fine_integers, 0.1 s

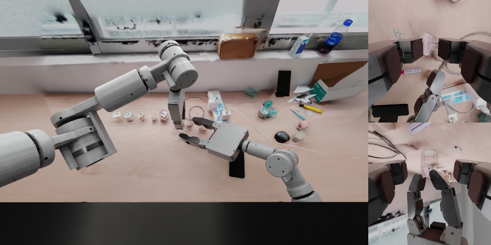R 503 -25 57, 52 73 -45, -81 59 3, 101. L 541 12 59, 8 -6 -100, 99 -14 8, 28. Base. Head 0 58. Camera 65 -1 822, 53 0 -85, 0 -100 0
50314,-2537,5677,-9307,18756,6086,10100,54083,1162,5852,23020,19925,260,2816,0,0,0,6,10120

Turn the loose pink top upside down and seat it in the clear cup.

50312,-2533,5676,-9312,18749,6100,10074,54256,1204,5834,23027,19882,312,2057,-2,-1,1,1,10107
